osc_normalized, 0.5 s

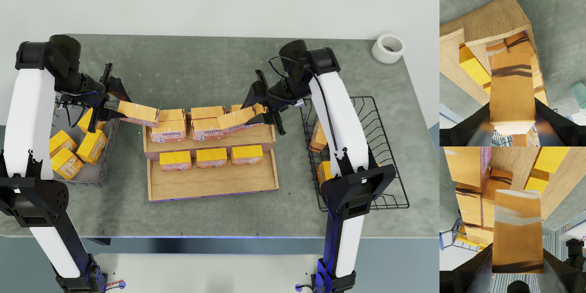R 385 -82 235, -8 65 -75, -95 -28 -15, 33. L 394 215 241, 11 -54 -84, 96 -17 24, 33. Camera -10 1 883, 43 -2 -90, 0 -100 3

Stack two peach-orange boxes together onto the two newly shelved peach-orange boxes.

[0.107, 0.232, -0.034, 0.167, 0.152, -0.135, 0.56, 0.000, -0.165, -0.053, -0.145, 0.192, 0.208, 0.56]
